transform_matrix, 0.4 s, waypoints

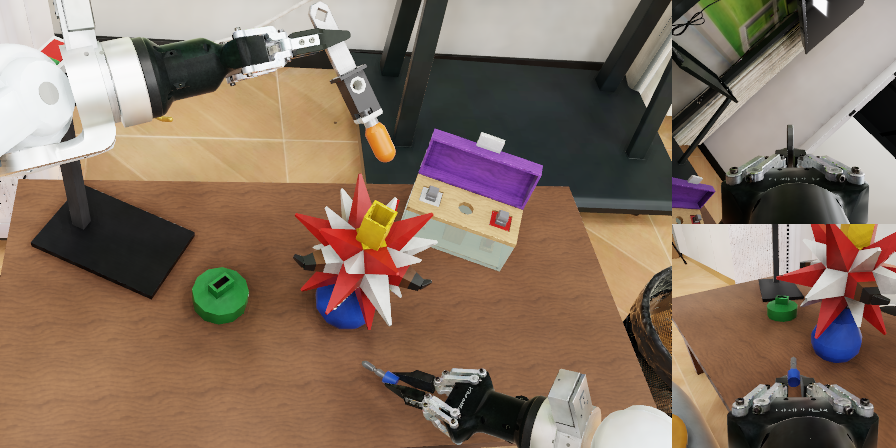R 358 -57 318, 56 67 -48, 77 -64 0, 15. L 544 54 701, 28 -96 8, -65 -12 75, 7. Camera 3 199 1130, 58 -21 -79, -13 -98 16
right matrix: 0.308 0.768 0.562 0.358 0.369 -0.641 0.674 -0.057 0.877 0.000 -0.480 0.318; gripper: 0.015
left matrix: 0.704 -0.654 0.275 0.544 0.260 -0.123 -0.958 0.054 0.660 0.746 0.083 0.701; gripper: 0.007

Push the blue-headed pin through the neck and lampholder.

right matrix: 0.246 0.794 0.556 0.322 0.329 -0.608 0.722 -0.090 0.912 0.005 -0.411 0.401; gripper: 0.000
left matrix: 0.525 -0.729 0.439 0.524 0.197 -0.398 -0.896 0.026 0.828 0.557 -0.066 0.687; gripper: 0.000
